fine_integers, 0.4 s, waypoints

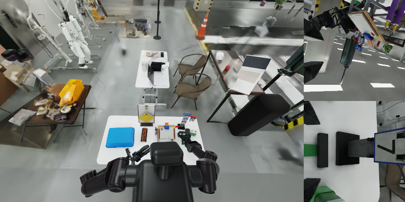R 524 -328 29, 71 -5 -70, -6 -100 0, 99. L 267 78 281, 55 -82 17, 17 31 93, 43. Camera -81 67 1420, 62 -1 -79, 1 -100 2
52387,-32824,2929,28688,-852,12100,9863,26742,7781,28050,12560,6197,2246,4321

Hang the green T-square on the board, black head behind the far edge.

54563,-32765,1266,28725,-1039,12109,9832,26747,7774,28064,12558,6194,2249,4362
